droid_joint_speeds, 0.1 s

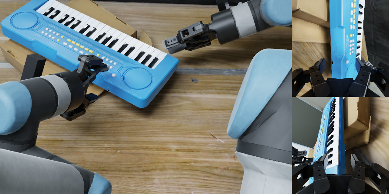R joints -192 -32 55 -70 -30 -74, 766 -53 95, -16 92 -37, 50 -25 -83, 47. L joints -203 -60 126 -207 -93 -85, 625 110 117, 70 -37 -62, 53 -32 79, 63. Camera 86 -22 794, 60 3 -80, 5 -100 0

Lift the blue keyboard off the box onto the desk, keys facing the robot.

[0.09, -0.01, 0.12, -0.23, 0.06, 0.14, 0.44, -0.01, 0.23, -0.18, -0.04, 0.01, -0.01, 0.26]
